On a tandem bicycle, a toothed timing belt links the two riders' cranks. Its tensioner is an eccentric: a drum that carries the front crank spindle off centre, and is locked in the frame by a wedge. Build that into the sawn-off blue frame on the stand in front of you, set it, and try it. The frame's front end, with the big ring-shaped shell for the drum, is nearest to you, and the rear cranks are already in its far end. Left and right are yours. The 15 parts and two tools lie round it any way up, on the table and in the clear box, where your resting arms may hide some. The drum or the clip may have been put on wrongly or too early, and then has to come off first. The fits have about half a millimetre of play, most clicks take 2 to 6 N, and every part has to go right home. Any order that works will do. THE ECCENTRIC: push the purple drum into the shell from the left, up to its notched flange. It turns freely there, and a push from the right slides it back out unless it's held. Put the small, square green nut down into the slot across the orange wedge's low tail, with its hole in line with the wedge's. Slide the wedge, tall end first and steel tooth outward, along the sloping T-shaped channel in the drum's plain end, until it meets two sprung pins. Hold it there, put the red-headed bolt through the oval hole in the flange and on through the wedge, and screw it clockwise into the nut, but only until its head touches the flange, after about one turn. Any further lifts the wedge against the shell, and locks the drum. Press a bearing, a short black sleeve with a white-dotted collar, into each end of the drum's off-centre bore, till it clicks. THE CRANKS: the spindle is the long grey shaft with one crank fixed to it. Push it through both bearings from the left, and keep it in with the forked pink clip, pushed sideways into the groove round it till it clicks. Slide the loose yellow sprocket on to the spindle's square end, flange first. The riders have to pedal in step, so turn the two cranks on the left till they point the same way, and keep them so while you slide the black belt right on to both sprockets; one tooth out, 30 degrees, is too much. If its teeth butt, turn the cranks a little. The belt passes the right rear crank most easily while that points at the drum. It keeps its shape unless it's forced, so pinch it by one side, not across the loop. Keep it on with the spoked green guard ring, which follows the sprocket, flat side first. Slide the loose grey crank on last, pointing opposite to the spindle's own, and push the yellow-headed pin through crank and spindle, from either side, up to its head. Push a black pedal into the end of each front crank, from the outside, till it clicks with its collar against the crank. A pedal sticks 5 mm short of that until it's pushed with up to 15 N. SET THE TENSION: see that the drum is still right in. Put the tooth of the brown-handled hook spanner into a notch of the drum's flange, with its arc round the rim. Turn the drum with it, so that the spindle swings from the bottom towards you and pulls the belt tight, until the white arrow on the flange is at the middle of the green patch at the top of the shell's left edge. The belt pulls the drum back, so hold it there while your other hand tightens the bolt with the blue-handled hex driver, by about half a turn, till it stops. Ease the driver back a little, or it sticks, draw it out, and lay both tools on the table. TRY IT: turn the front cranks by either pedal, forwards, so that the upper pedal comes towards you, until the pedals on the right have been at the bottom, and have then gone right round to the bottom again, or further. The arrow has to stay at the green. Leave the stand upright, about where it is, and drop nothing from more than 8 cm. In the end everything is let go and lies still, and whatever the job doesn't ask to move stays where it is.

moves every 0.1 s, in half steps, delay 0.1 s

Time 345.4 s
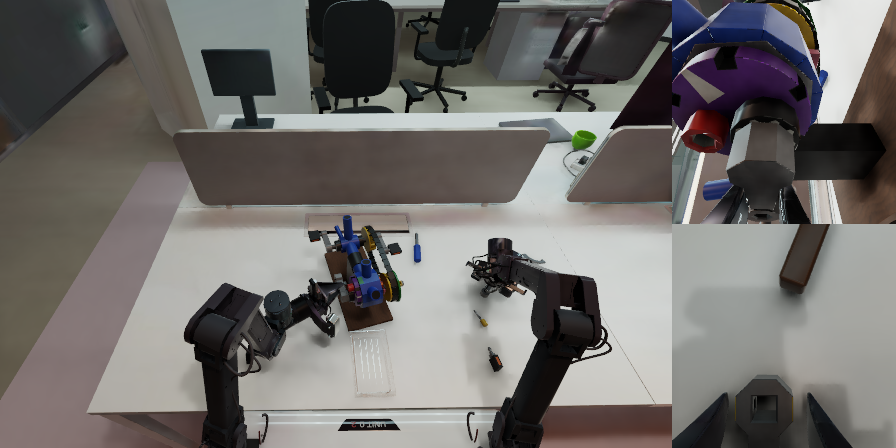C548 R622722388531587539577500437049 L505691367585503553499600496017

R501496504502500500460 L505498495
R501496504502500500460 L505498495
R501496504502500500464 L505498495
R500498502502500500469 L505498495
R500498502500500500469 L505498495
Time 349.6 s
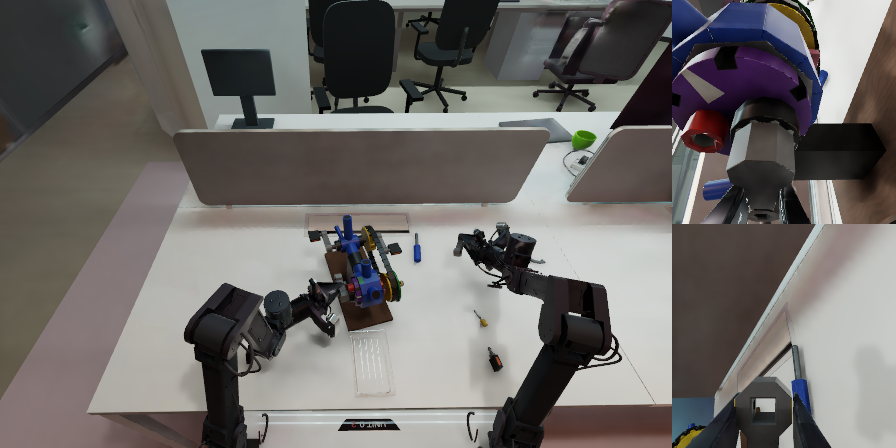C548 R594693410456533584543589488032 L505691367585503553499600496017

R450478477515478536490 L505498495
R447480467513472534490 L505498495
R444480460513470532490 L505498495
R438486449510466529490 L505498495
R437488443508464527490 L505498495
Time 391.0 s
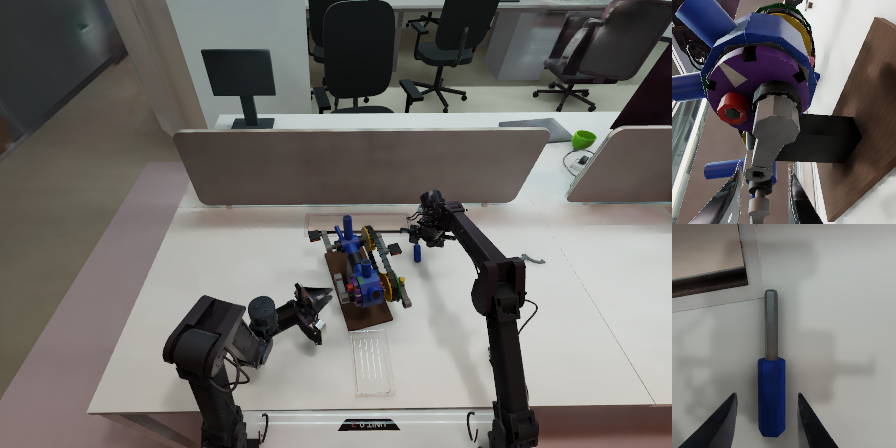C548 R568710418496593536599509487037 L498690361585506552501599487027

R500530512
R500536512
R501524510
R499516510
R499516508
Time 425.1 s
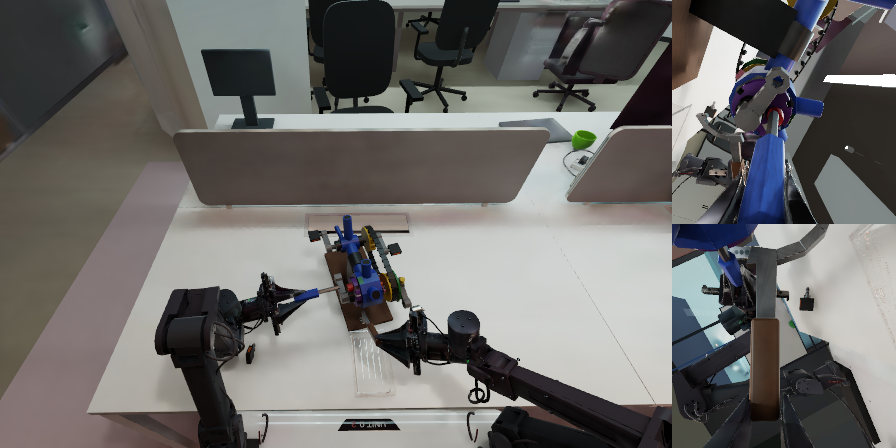C548 R520681325406525522513590458018 L481685356596501528487412546022

R494476501509496507490
R494476501509496507490
R494476501509496507490
R494474503511498506490
R494478503509498507490
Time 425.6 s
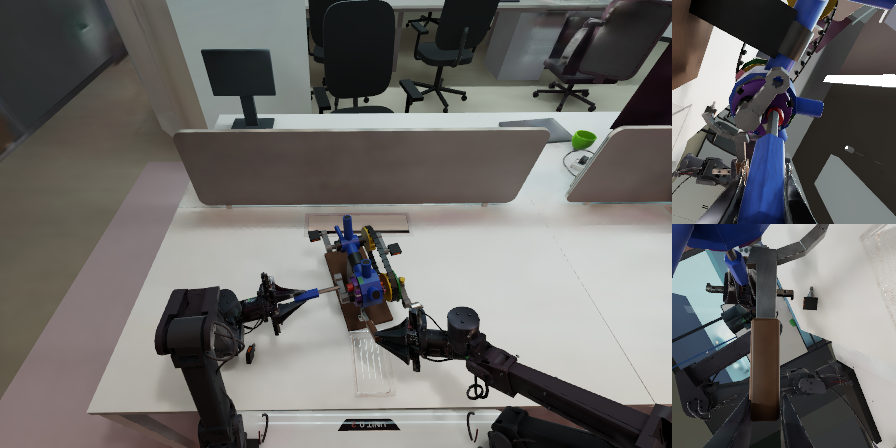C548 R520679325405524521513590459018 L481685356596501528487412546022

R496484503507500505490
R498492500
hold
hold
hold
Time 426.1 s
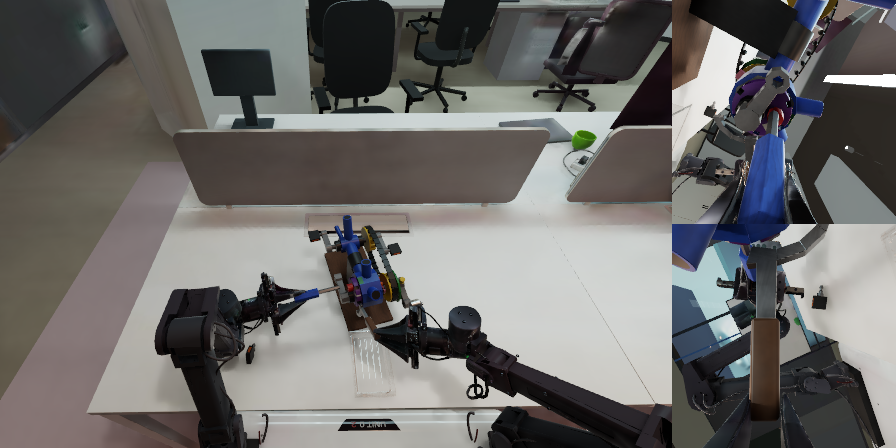C548 R519677326405520522511592462018 L481685356596501528487412546022

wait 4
R499498504
R497494507
R495490509
R495490509
R497494508
R497496510
R501496510
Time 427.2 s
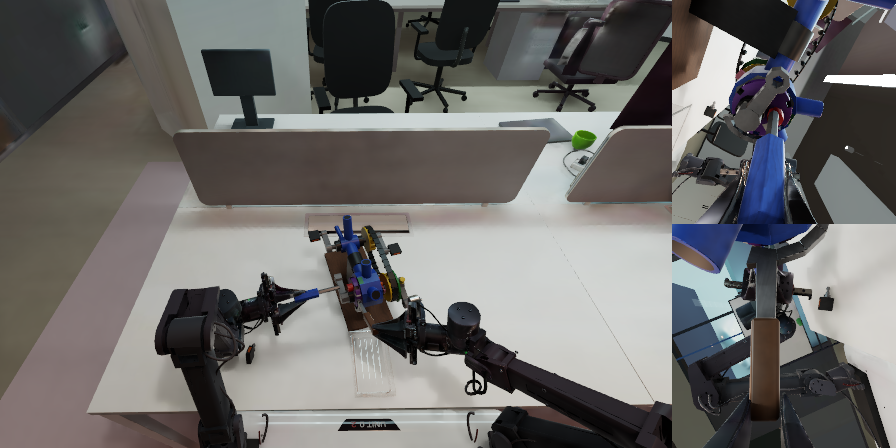C548 R518675328405520523510592463018 L481685356596501528487412546022

R503496508
R505498505
R509500505
R507500503
hold
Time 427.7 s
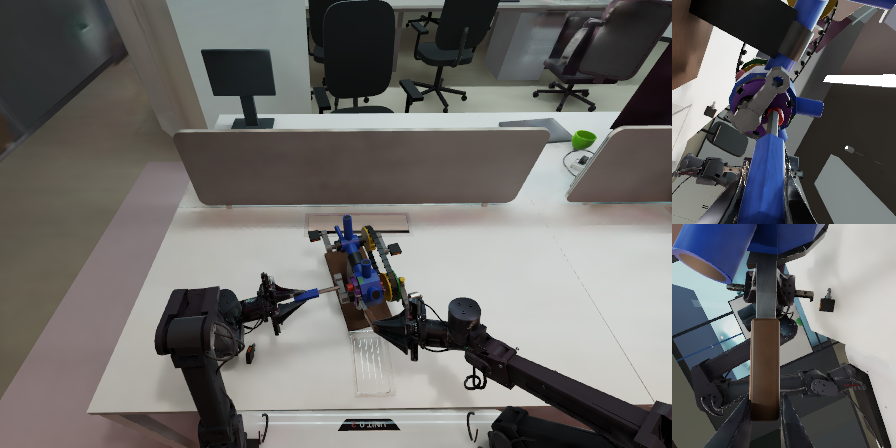C548 R519674329405520522510592462018 L481685356596501528487412546022

hold
hold
R499496504497500494490
R497492507493502493490
R498486512487502492490
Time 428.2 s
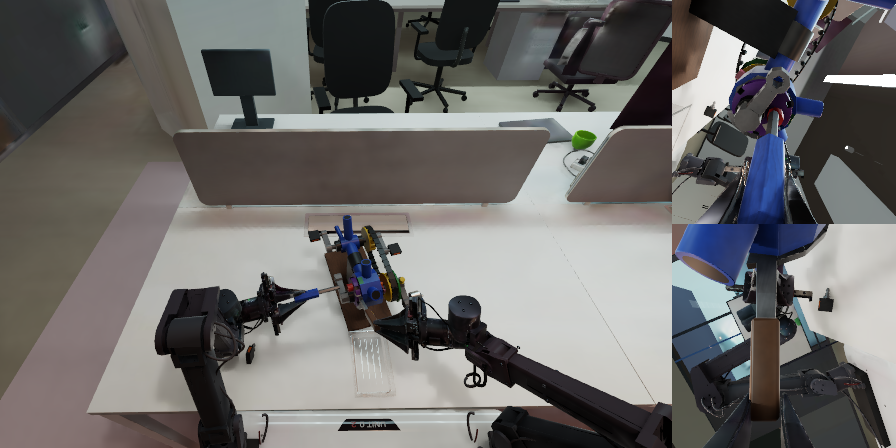C548 R519673329405522521512591461018 L481685356596501528487412546022

R496482517483502492490
R496478517477502493490
R496474517475502494490
R497474519473502494490
R495474521473502494490
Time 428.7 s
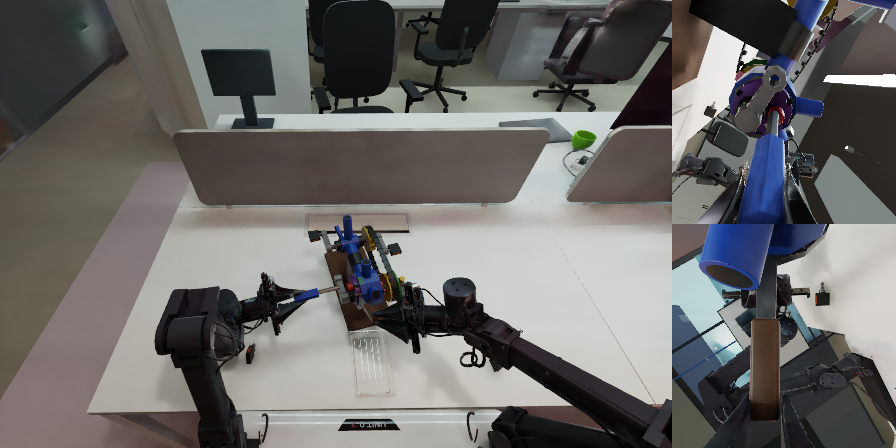C548 R518668332406530517517583447018 L481685356596501528487412546022

R495474523473502492490
R496474525471502492490
R496476525471502492490
R494478525471502492490
R494478527471502492490
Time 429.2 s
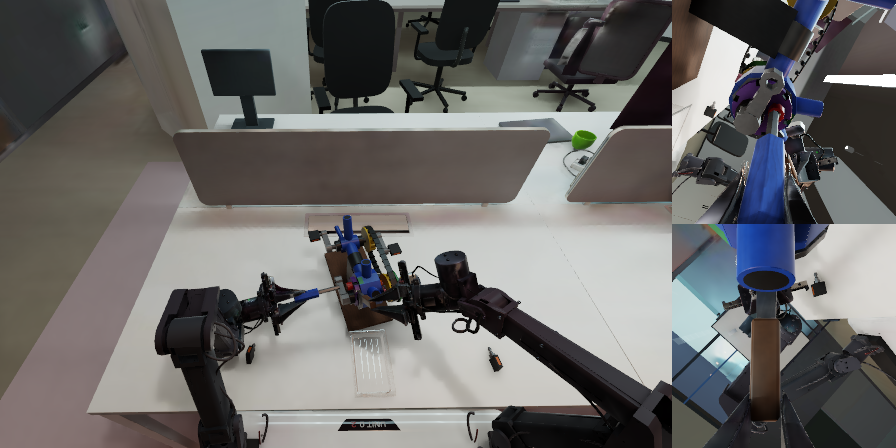C548 R516662337409539510522568430018 L481685356596501528487412546022

R494480527471500494490
R494482529471500494490
R492482529471500494490
R492484527473502494490
R492486527473502494490
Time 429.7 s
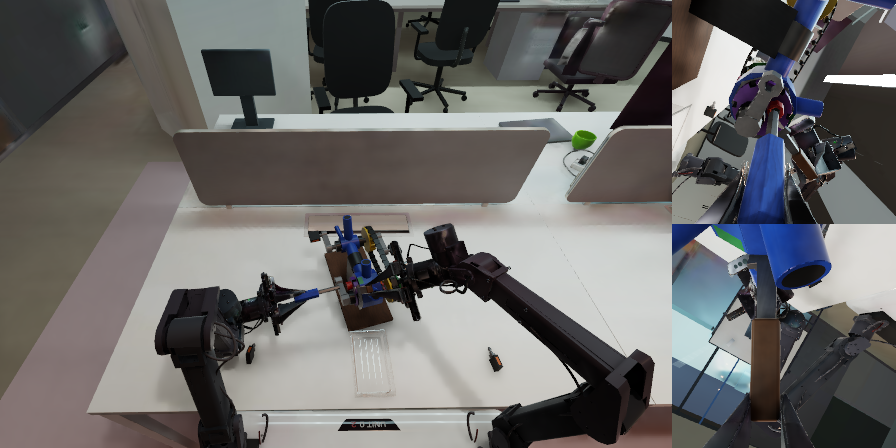C548 R514658343411546500525549417018 L481685356596501528487412546022

R494492517483500496490
R496494517485500496490
R496494517483500496490
R496494517483500496490
R496496515486500498490
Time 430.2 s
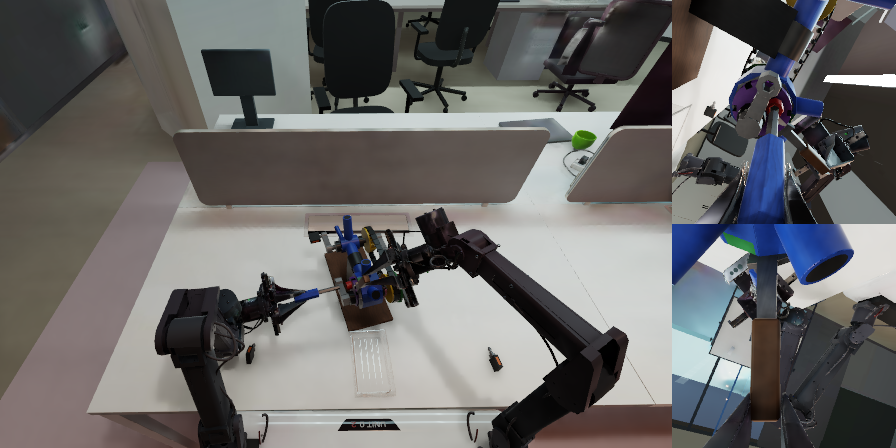C548 R513655348413549494526536410018 L481685356596501528487412546022

R496496515486500498490
R496496515486500498490
R498498512488500498490
R497498510488500498490
R499498506492500499490
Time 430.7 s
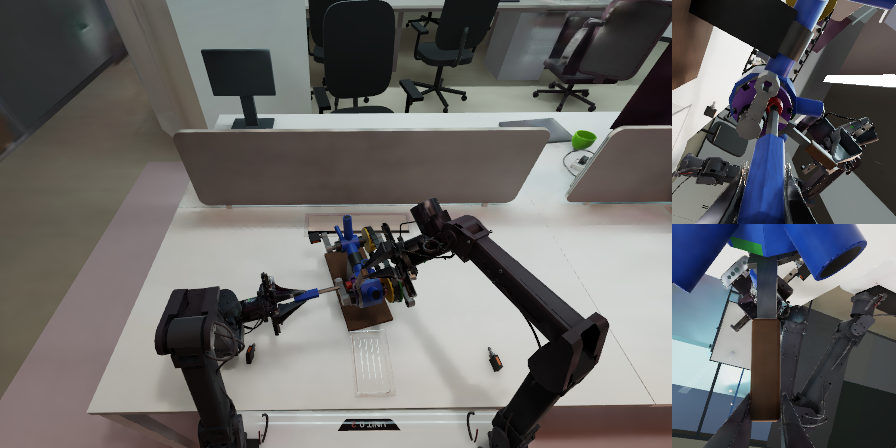C548 R512654351414550489527527408018 L481685356596501528487412546022

hold
hold
hold
R501500504494502501490
R499500508492502499490
R499500506494500499490
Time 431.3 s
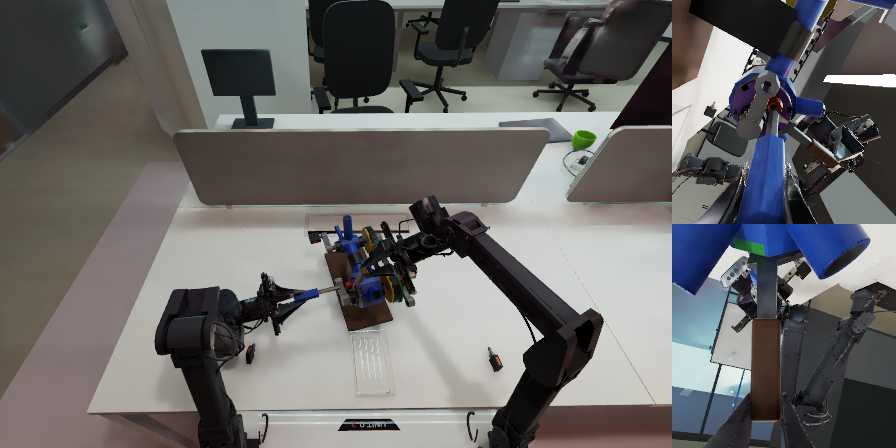C548 R512654352414550488527524407018 L481685356596501528487412546022

hold
hold
hold
hold
L502500502492500499490
L506498501481500497490
